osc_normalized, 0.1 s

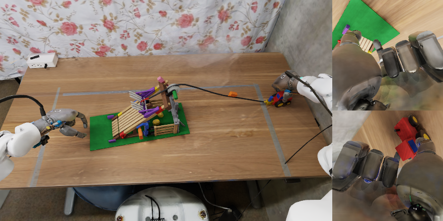R 656 -597 65, 8 -49 -87, -99 -13 -1, 38, tips -48 -140 241, -44 -187 241, -19 -148 138, 2 -149 134, 22 -157 126. L 492 297 103, -6 -20 -98, 99 13 -9, 29, tips -72 149 226, -71 187 226, -35 155 127, -17 158 124, 2 165 116. Camera 33 -8 896, 56 -3 -83, -6 -100 0

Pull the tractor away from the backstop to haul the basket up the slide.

[0.000, 0.020, 0.032, 0.000, 0.000, 0.000, 0.13, 0.000, 0.000, 0.000, 0.000, 0.000, 0.000, 0.000, 0.000, 0.000, 0.000, 0.000, 0.000, 0.000, 0.000, 0.000, 0.000, 0.000, 0.000, 0.000, 0.000, 0.000, 0.36, 0.000, 0.000, 0.000, 0.000, 0.000, 0.000, 0.000, 0.000, 0.000, 0.000, 0.000, 0.000, 0.000, 0.000, 0.000]
